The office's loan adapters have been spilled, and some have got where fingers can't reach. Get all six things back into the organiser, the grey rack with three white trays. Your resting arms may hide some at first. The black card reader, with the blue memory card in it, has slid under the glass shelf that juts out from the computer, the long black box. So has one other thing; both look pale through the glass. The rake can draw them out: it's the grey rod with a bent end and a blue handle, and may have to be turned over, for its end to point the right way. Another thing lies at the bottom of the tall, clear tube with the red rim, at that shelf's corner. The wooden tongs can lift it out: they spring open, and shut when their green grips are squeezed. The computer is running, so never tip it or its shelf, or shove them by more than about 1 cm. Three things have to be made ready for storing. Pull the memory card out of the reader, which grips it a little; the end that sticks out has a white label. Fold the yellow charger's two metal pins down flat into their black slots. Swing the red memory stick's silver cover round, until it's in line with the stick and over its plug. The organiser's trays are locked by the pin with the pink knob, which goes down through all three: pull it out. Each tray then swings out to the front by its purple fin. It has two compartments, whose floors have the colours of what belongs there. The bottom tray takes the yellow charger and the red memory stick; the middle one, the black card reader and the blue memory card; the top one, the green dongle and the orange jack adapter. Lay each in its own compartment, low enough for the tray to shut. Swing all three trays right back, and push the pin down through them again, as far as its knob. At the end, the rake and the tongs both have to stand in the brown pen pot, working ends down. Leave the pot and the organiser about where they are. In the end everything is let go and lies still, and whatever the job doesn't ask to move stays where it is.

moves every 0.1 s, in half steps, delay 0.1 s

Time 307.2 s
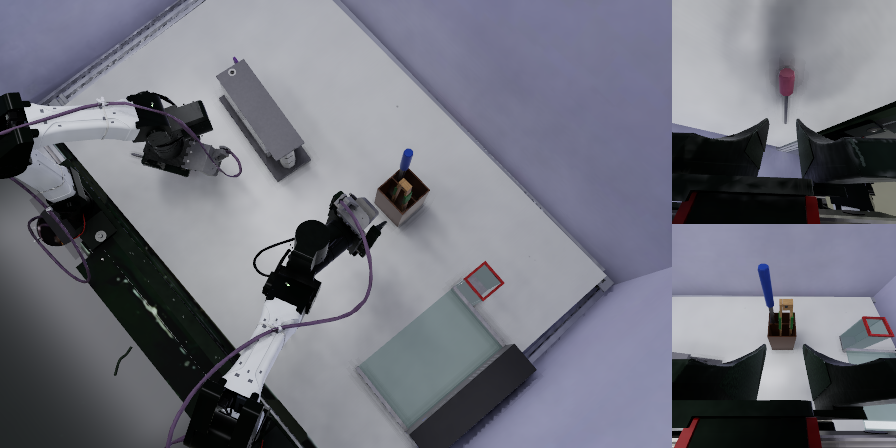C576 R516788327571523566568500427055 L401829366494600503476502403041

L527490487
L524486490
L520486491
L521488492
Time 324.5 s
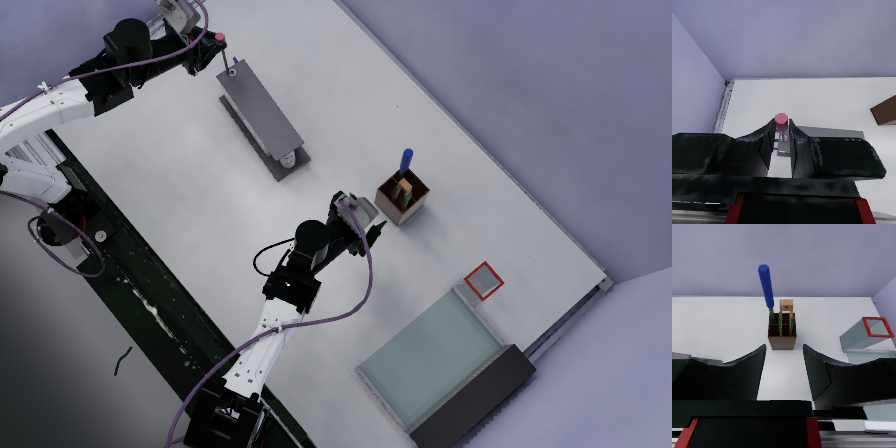C576 R516788327571523567568500427055 L440775410576522561563497422019

L497476502511500491490
L497476502509500492490
L495476503509500492490
L496476500508500493490
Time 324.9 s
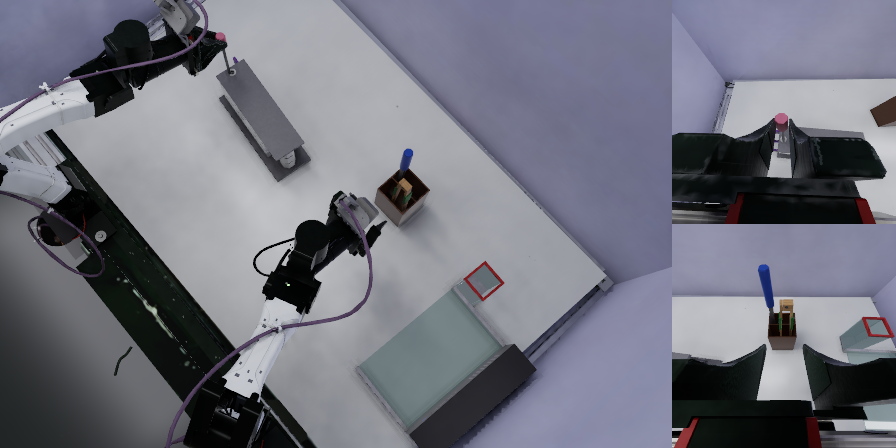C576 R516788327571523567568500427055 L441775410576521561563497422019

L496476500508500493490
L494476501508500493490
L494476501509500495490
L494476501509500495490
L494476501509500495490
L496476500508500493490
L494476501508500493490
L494478501508500493490
L496478500509500495490
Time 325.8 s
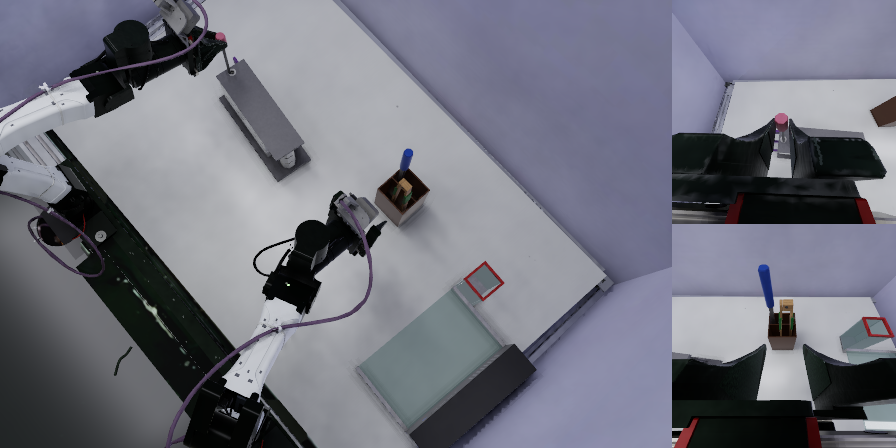C576 R516788327571523567568500427055 L441775410576520561563497422019

L496476500509500495490
L496476500509500495490
L497478502509500495490
L497476502509500495490
L497476502509500495490
L496478500509500495490
L497478502507500496490
L496476500507500496490
L496476500507500496490
L497476502507500496490
L496476500509500495490
L496476500507500496490
L497476502507500496490
L497478502507500496490
L498476504507500496490
L498476504507500496490
L499476505507500496490
L499482503507500496490
L499486503509500495490
L499490503509500495490
L499496503507500496490
L498500501507500496490
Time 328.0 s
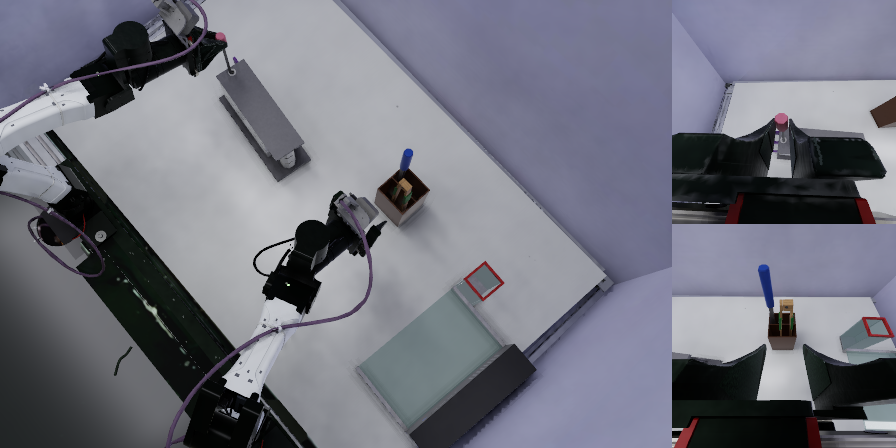C576 R516788327571523567568500427055 L441775410577519561563497422019

L498502501505500497490
L498506501
L498506501
L498508501
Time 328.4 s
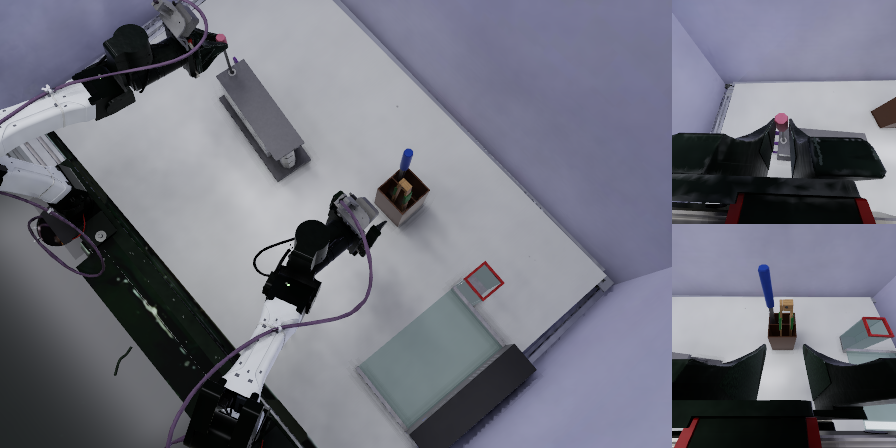C576 R516788327571523567568500427055 L441776410577517561563497422019

L499510498
L499512498
L499514498
L500506500
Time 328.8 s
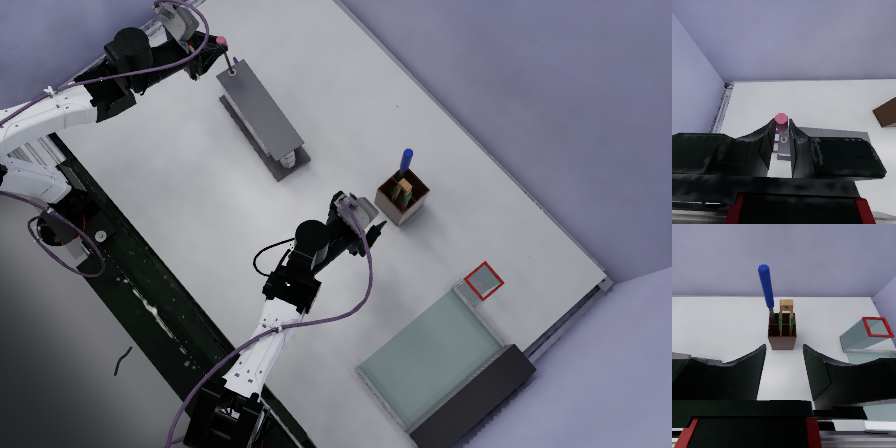C576 R516788327571523567568500427055 L440779410577517561563497422019

hold
L503496501
L501496502
L503496501
L501496502
L503496501
L503494501
L503496501
L501494502
L501494502
L503494501
L503494501
L503494501
L501494502
L501494502
L501494502
L503494501
L501494502
L501494502
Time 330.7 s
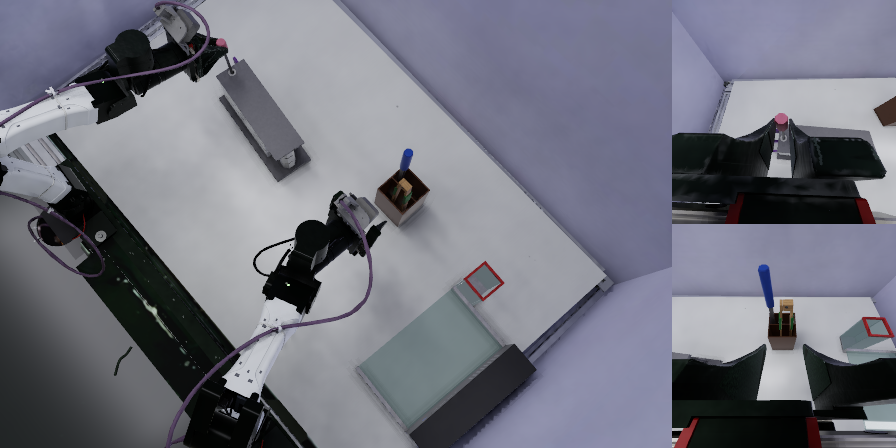C576 R516788327571523567568500427055 L440780409577518561563497422019

L501492502
L501492502
L501492502
L503492501
L503492501
L503508501
L501522502
L502536503
L502538503
L504536502
